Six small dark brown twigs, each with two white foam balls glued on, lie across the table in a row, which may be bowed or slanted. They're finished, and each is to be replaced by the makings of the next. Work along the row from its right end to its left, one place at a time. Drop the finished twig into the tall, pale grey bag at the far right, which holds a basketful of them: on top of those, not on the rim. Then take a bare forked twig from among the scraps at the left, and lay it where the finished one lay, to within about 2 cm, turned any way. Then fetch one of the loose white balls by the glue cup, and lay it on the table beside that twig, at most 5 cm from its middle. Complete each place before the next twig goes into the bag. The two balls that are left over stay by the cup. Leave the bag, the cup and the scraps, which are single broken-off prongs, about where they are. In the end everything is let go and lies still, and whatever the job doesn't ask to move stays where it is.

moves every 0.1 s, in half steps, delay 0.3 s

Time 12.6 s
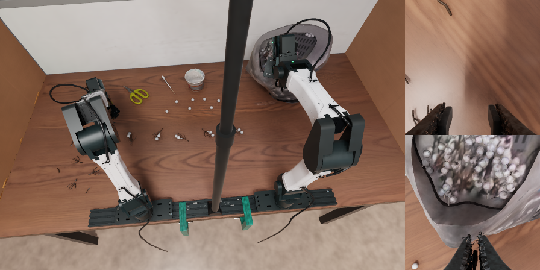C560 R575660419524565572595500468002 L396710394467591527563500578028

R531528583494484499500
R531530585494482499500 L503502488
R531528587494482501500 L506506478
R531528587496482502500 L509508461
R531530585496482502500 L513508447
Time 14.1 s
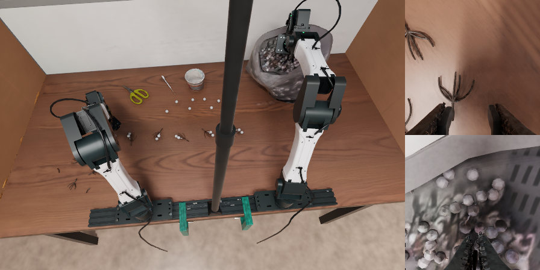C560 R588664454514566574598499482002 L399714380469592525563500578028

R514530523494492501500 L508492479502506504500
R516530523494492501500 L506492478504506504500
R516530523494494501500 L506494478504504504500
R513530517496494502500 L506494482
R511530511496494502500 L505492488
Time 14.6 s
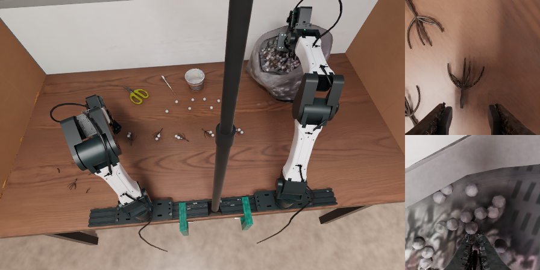C560 R590664458512566574599499484002 L400715377469592525563500578028

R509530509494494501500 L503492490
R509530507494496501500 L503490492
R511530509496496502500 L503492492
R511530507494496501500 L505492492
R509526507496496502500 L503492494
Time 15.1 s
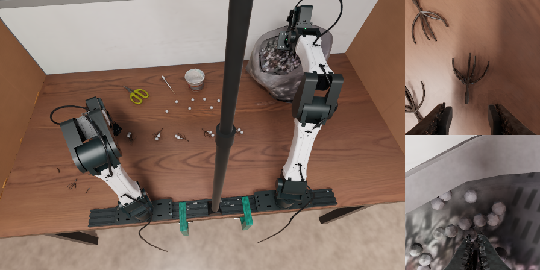C560 R590664460512566574599499485002 L400715375469591526563500578028

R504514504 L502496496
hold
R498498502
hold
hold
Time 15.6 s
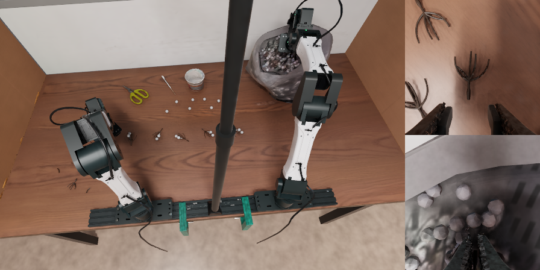C560 R592669460510568572599499487002 L400714374468591527564500577028

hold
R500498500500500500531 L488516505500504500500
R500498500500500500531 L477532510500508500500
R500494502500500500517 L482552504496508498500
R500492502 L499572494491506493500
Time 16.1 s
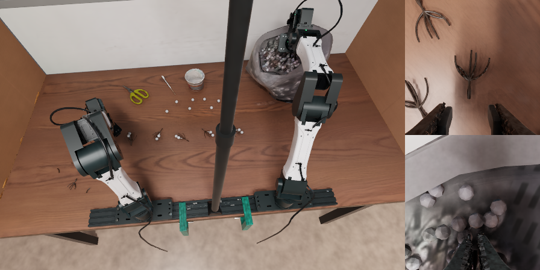C560 R591668460509568573599500487009 L400714375468590528564499577028

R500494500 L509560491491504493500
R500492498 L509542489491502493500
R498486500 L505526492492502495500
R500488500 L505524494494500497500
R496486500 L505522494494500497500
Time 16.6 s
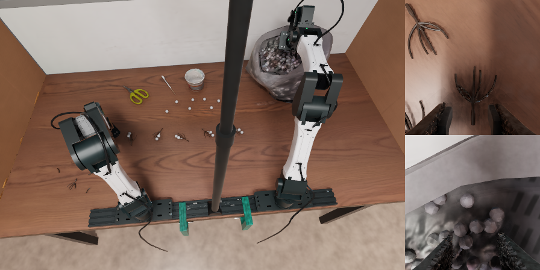C560 R592666461510567574599500487032 L397719376467589530566499575028

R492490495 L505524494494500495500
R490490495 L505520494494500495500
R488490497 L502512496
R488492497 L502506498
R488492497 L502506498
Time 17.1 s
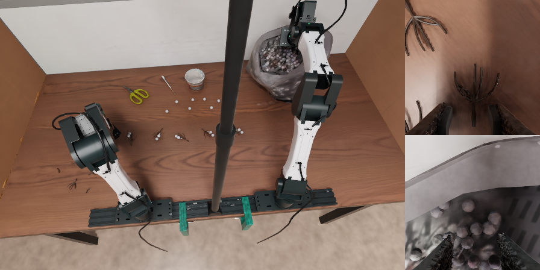C560 R591662461510567574599500487032 L397721376468590529567500575028

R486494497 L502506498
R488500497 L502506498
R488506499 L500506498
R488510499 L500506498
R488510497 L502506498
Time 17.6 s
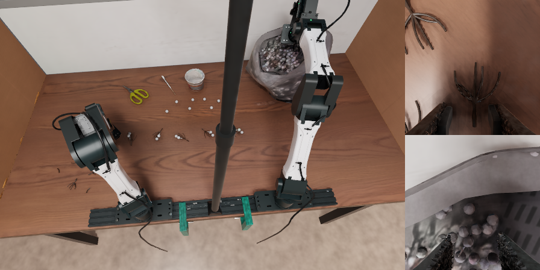C560 R591658461510567574599500487032 L397721375468590529567500575028

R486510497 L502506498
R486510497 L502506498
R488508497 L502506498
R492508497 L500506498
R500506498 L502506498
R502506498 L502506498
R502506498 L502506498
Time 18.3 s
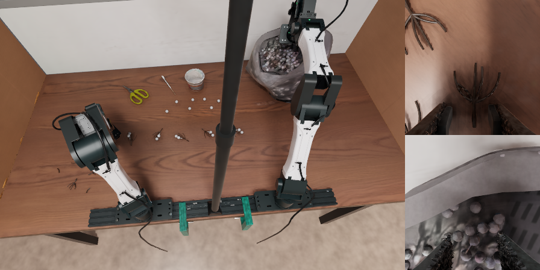C560 R589658461509567573599500488032 L397721376468590529567500575028

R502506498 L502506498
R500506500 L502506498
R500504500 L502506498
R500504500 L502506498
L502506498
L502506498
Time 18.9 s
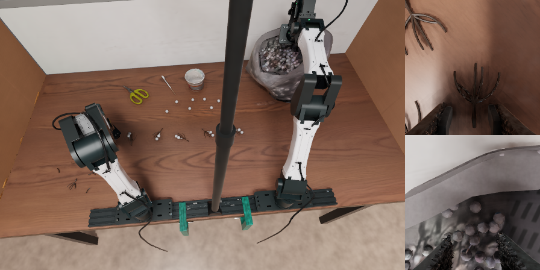C560 R590658460509568573599500487032 L397721376468590529567500575028

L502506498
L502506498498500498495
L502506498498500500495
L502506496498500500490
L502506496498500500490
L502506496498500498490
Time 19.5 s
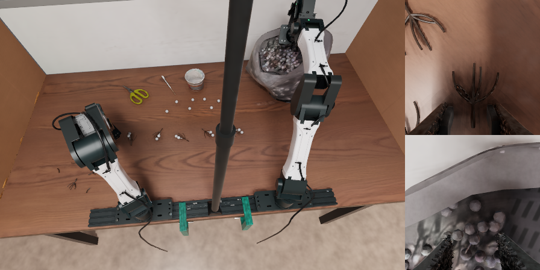C560 R590659460509568573599500487032 L397721376468590529567499575025

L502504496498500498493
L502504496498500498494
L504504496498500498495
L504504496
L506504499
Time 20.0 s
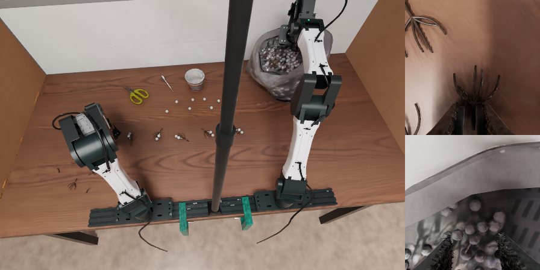C560 R590659460509568573599500487032 L397721376468590529566500575007

L506504499
L506504499
L506500501
L506496501
L504484502
L504472504
L514452505
L519432508506502503500
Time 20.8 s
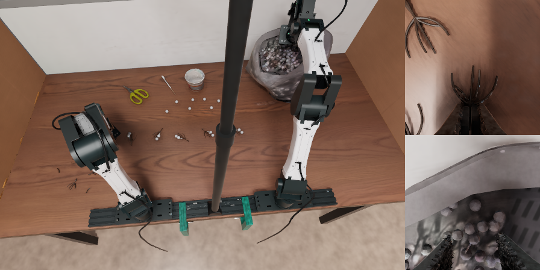C560 R590659460509568573599500487032 L396721376468590528566501575002

L511434513510500505500
L500436526515500509500
L491444529517498510500
L489446529517498510500
L487446529517498510500
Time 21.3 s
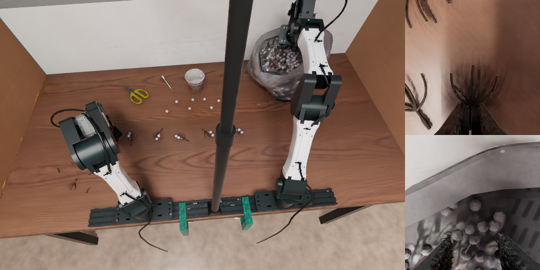C560 R590659460509568573599500487032 L401720372473594521567503574002

L489446529517500510500
L490452527515500509500
L492468519509500507500
L495486510
L496496502
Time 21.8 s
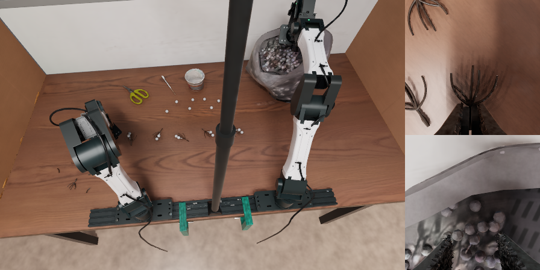C560 R590659460509568573599500487032 L400716374471592525567500575002

L496498500
L496498500
L496498500
hold
hold
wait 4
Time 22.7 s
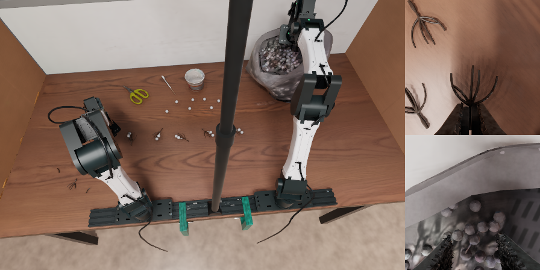C560 R590659460509568573599500487032 L400713375470591528567500575002

L510494503502504500500
L522488504500508500500
L540482505500514500500
L552480503498518498500
L568482500496522498500
L578486499496526498500
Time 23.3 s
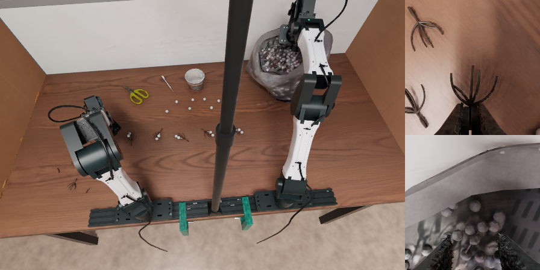C560 R590659460509568573599500487032 L401711377469590530568499573002

L589496498494528497500
L591508492492528497500
L594520484488528497500
L590526482488528497500
L588526484488526497500
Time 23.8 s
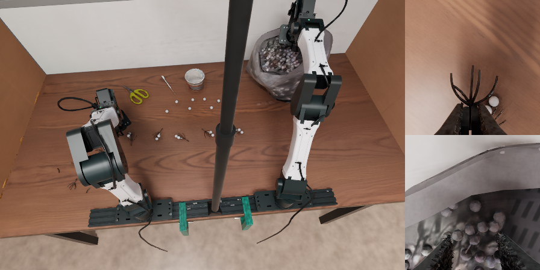C560 R590659460509568573599500487032 L414703381473588538578498562002

L588528484488526497500
L588528484488526499500
L586528481488524499500
L584526479488524499500
L580526481490522499500
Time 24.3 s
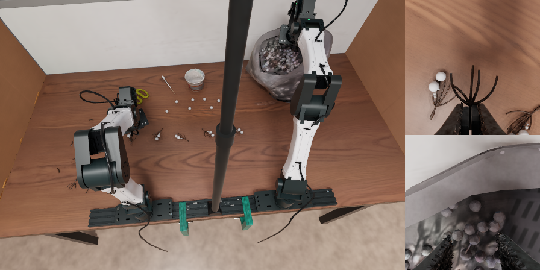C560 R590659460509568573599500487032 L433703384481589542590498544002

L580524483490524499500
L580524485490524501500
L579524489490524501500
L579524493490524501500
L579524497490524501500
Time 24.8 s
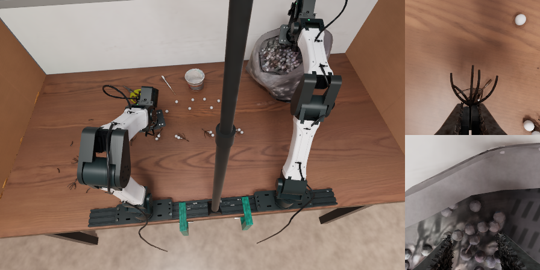C560 R590659460509568573599500487032 L452703384490589544597498526002

L580524499490524503500
L580524499490524503500
L580524499490524503500
L578526499490524503500
L578526499490524503500
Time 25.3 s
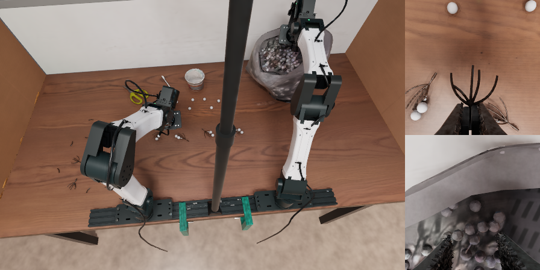C560 R590659460509568573599500487032 L470703385499589546600498507002

L578528499490526505500
L579528497490526505500
L581530497490528505500
L581530497490530505500
L581530497490532505500
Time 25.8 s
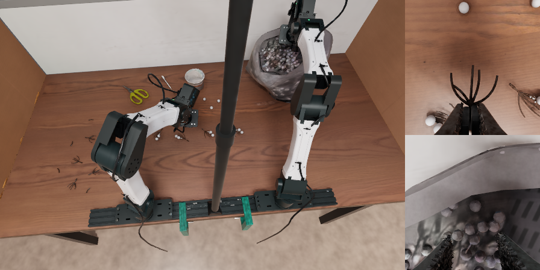C560 R590659460509568573599500487032 L487702388506589546600498490002

L583532495490532505500
L585532493490532505500
L587534494488534505500
L585534493488534505500
L585536493488534505500
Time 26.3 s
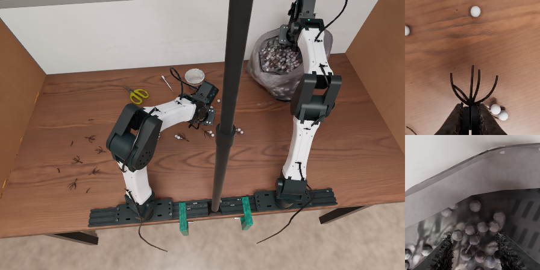C560 R590659460509568573599500487032 L505701391513588545596500473002

L585536491488534505500
L587538492488534505500
L587538492490534505500
L587538492490536505500
L585540491488536505500
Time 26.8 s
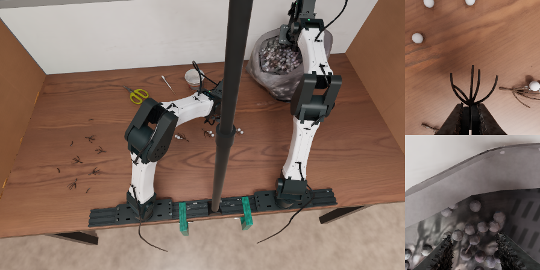C560 R590659460509568573599500487032 L522701393520588542590501456002

L585540491488536505500
L585542491490536505500
L587544490490536505500
L585552489490536505500
L585562489490536505500
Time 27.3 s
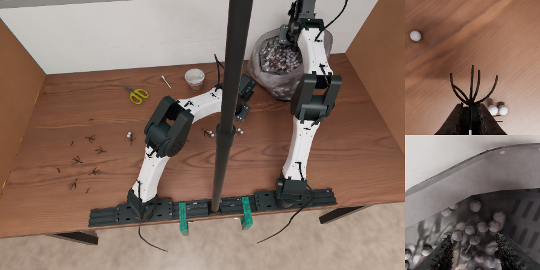C560 R590659460509568573599500487032 L540700395527589538580501440002

L567580488488528505500
L552590484487520507500
L534592483487512507500
L520576482487508507500
L514570483490508505500
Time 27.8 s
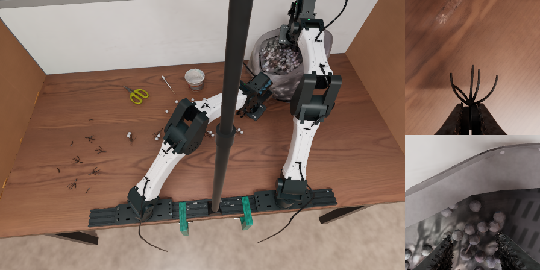C560 R590659460509568573599500487032 L557703397533588533569502427002

L511566485490506503500
L511570485490506503500
L510574483490506505500
L510574483488506505500
L508570483490506505500
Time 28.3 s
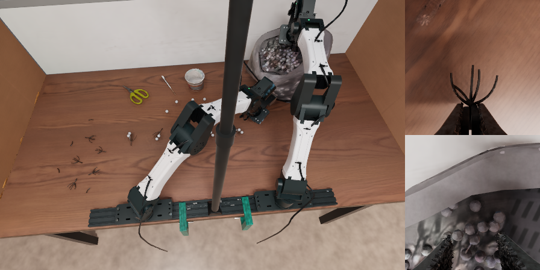C560 R590659460509568573599500487032 L560709397533589532567502426002

L507566485490504505500
L508564483490504505500
L506562482490504505500
L504558482490504505500
L501552484490504503500
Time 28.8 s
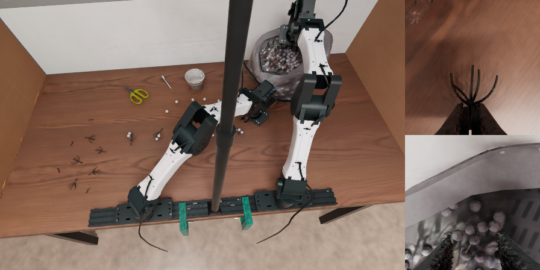C560 R590659460509568573599500487032 L562713397533589532567502426002

L501550486490504503500
L501552484490504503500
L499552484490504505500
L499546484490504505500
L499528488494502503500
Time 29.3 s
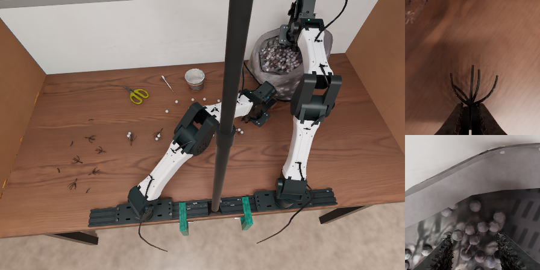C560 R590659460509568573599500487032 L562715397533589531566502425002

L503508492
L502498496
L502498496
hold
hold
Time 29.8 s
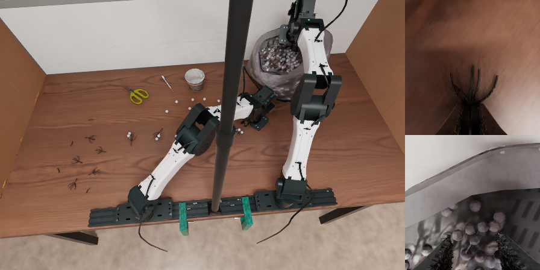C560 R590659460509568573599500487032 L562721395531591527566500425002

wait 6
L498500502500500500527
L498500502500500500527
L498500502500500500514
hold
hold
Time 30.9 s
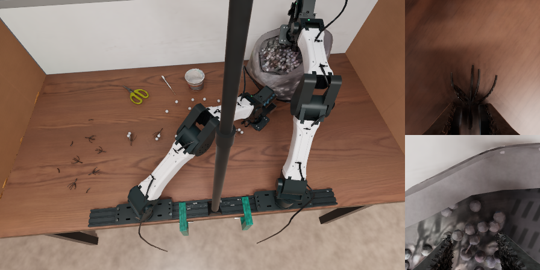C560 R590659460509568573599500487032 L563721395532591527565500424020

hold
L498496502
L498492502
L500478500
L502464502
L502442502
L498426504
L476418500505492494500
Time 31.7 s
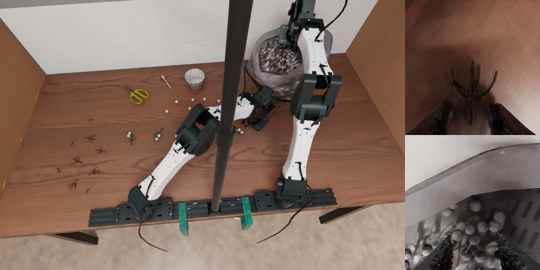C560 R590659460509568573599500487032 L562720394530592526565500424027

L458410498507484493500
L434418494507474493500
L422432497507466493500
L408456498504460496500
L402472495504458498500
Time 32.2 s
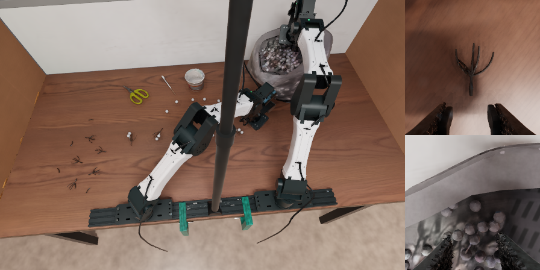C560 R590659460509568573599500487032 L558714392528593524567499426027

L402476495504456498500
L402470495504456498500
L404468496506456499500
L404468496508456497500
L404470494508458499500
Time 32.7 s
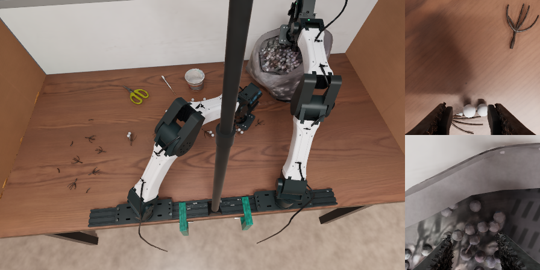C560 R590659460509568573599500487032 L541710389523593529581498442027

L402474493506458499500
R491500493 L402474495506456499500
R481500486498498500500 L402476493506456499500
R464502477496496502500 L402478493508456499500
R455496468494494501500 L402480492508458499500
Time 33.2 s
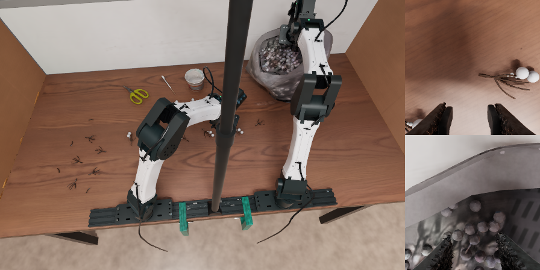C560 R590659460509568573599500487032 L524709386514593533593499463027

R444482455496492500500 L402480492508458499500
R436468446498492500500 L403482490506458501500
R433464442498492500500 L403482490506458501500
R433468442496492502500 L401484487506458501500
R435476442494494501500 L399486483506458501500
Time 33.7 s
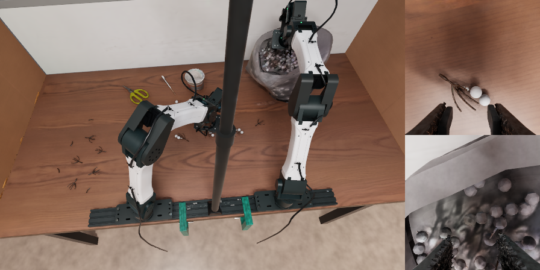C560 R581664457505573569600500493032 L506708383506594535599499487027

R437482444494494501500 L397488483506458503500
R437482444494494501500 L399490481504458502500
R437480442494494499500 L397490481504458502500
R439480442494494499500 L398492477504458502500
R439480442494496499500 L398492477504460504500
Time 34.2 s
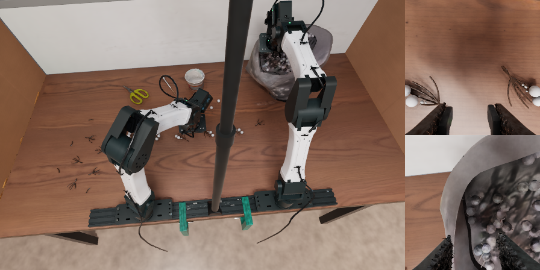C560 R566662448499576565600500502032 L489707381497593536599498512027

R439484444494496499500 L400492475504460504500
R441486445496496502500 L400494475504460504500
R443496445494496501500 L400494475502460504500
R445504445494496499500 L400496473502462504500
R450520449494494499500 L402496473502462504500
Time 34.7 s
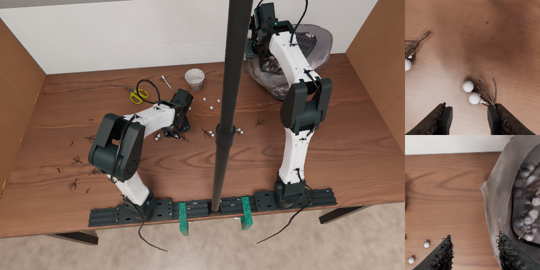C560 R550661439495580559600499510032 L471707378489594533593498537027

R456532452494494499500 L402496471502462504500
R467544461494496499500 L404496470502462504500
R477550466494496499500 L404498468502462504500
R486558473494494499500 L404498468502464504500
R494562477494494499500 L404498468499464506500
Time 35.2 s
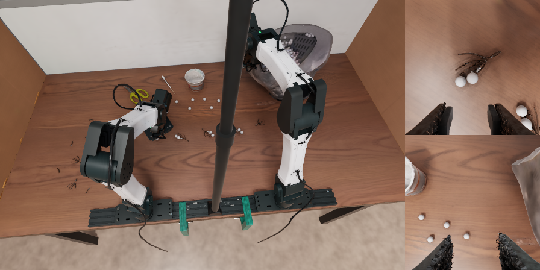C560 R537668430491584553599499517032 L453706376482594529581498559027

R498564482494492499500 L409498466498464504500
R497568484492488499500 L411498466500464504500
R495574484490486499500 L410498468500464504500
R495586484488486497500 L410498470500464504500
R497600484486486497500 L412502470498466504500
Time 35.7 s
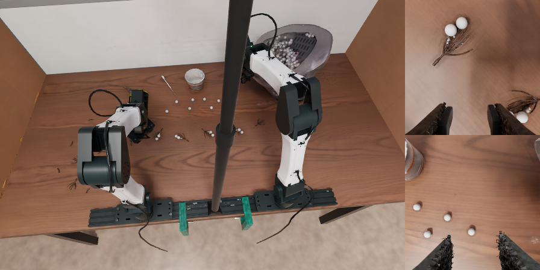C560 R535682428491587549598499520032 L435706373475594523564498577027

R500608482482486496500 L414504474498466504500
R502606482484486497500 L414510478498466504500
R501602484486488497500 L413512480500464504500
R504594482490490497500 L419514483500466504500
R506586482490494499500 L429512488502470504500
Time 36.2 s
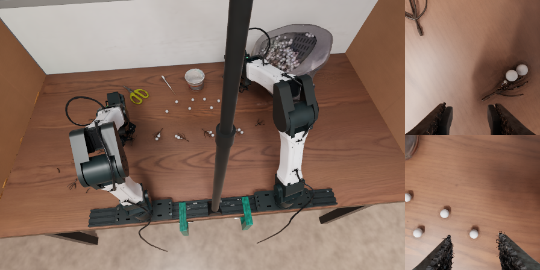C560 R533696427488589545596499528032 L417707367471595515543499590027

R508574483492496499500 L441510491502476504500
R507552485492498499500 L458504494502484504500
R508546483494498499500 L464504495502486504500
R507542485 L466504497501486506500
R509546485494500499500 L466506497501486506500
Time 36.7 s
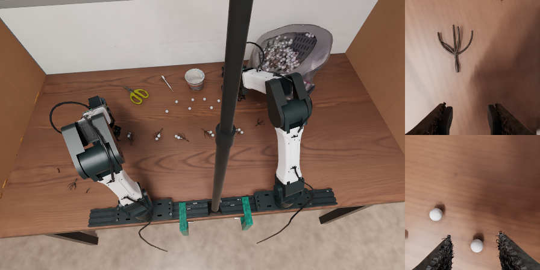C560 R532711427487590542595499532032 L404711364470595508525500597027

R510546483492500499500 L470504495501486506500
R509542485492500499500 L470502495499488506500
R509538485494500499500 L470502495499488506500
R509538485 L468502495499488506500
R510538483494500499500 L470502493501488506500
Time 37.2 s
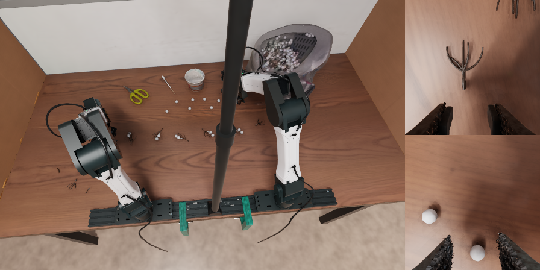C560 R532715427487590542595498532032 L400713364470595506519500598027

R510534483492500499500 L476498494501490506500
R510528483492500499500 L482496494501492506500
R509522485 L486496497499494506500
R509520485 L486496497499496506500
R509520485 L486496497499496506500
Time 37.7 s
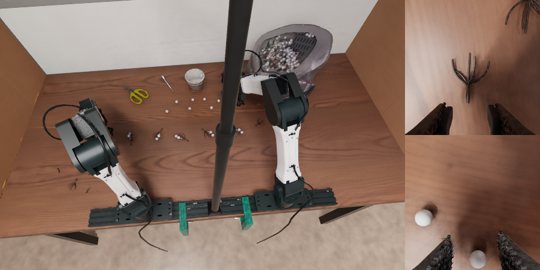C560 R532718427487590542595498532032 L397714363470595504514500599027

R509520485 L486496495499496506500
R505516488 L488496497499496506500
R503510492 L492498497
R502506496 L496498500
hold
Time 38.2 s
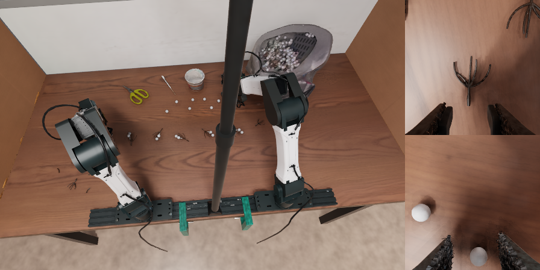C560 R533720425488591540595499532032 L396714363469595504513500599027

hold
hold
hold
R502500502502500500477
R502500502502500500477
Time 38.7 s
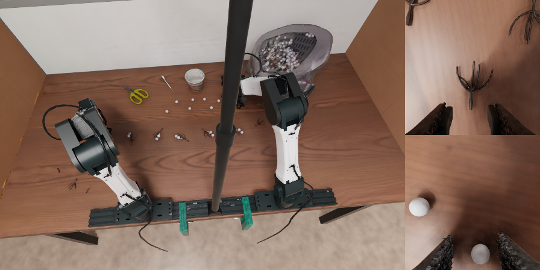C560 R533721424487591539595499532032 L395714363467594503512501599027

R502500500500500500489
hold
hold
hold
R502494500
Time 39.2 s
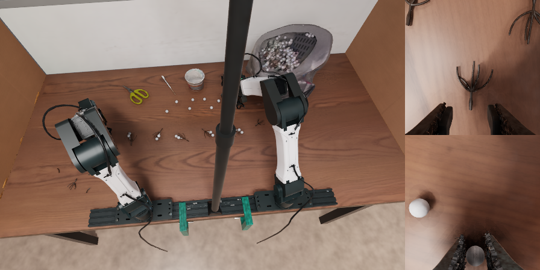C560 R532721424487591539594499533012 L395714363467594503512501599027

R502490502
R502478502
R502466504
R508446499
R515426493
R508428501508500503500
R499434510512500503500
R495454510510498503500
R493466507508498503500
